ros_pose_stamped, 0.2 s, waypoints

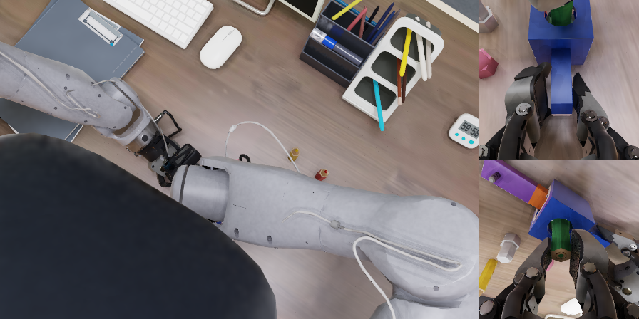R 225 31 81, 0 0 -100, -43 90 0, 19. L 234 92 25, -14 -87 -48, -99 16 0, 20. Camera 194 -44 967, 15 9 -98, 54 -84 0
right_pose: {position: {x: 0.2251, y: 0.0308, z: 0.0812}, orientation: {x: 0.223, y: -0.975, z: -0.001, w: 0.000}}
right_gripper: {position: 0.0186}
left_pose: {position: {x: 0.2340, y: 0.0916, z: 0.0245}, orientation: {x: 0.557, y: -0.654, z: 0.330, w: 0.390}}
left_gripper: {position: 0.0195}

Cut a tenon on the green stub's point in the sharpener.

right_pose: {position: {x: 0.2244, y: 0.0285, z: 0.0751}, orientation: {x: -0.005, y: -1.000, z: 0.002, w: 0.001}}
right_gripper: {position: 0.0000}
left_pose: {position: {x: 0.2339, y: 0.0917, z: 0.0245}, orientation: {x: 0.557, y: -0.654, z: 0.330, w: 0.391}}
left_gripper: {position: 0.0000}
